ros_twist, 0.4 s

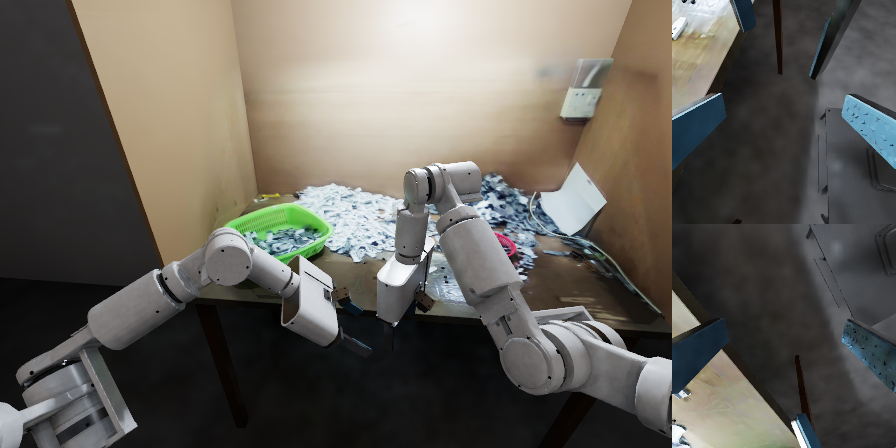R 506 -121 64, 1 -1 -100, -82 58 -1, 94. L 494 -36 74, 7 -70 -71, -100 -9 -1, 94. Base. Camera 51 6 590, 86 0 -52, -1 -100 -2

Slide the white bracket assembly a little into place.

right_twist: {linear: {x: 0.000, y: 0.000, z: 0.000}, angular: {x: 0.00, y: 0.00, z: 0.00}}
right_gripper: {position: 0.094}
left_twist: {linear: {x: 0.000, y: 0.000, z: 0.000}, angular: {x: 0.00, y: 0.00, z: 0.00}}
left_gripper: {position: 0.094}
cmd_vel: {linear: {x: 0.046, y: -0.022}, angular: {z: 0.026}}
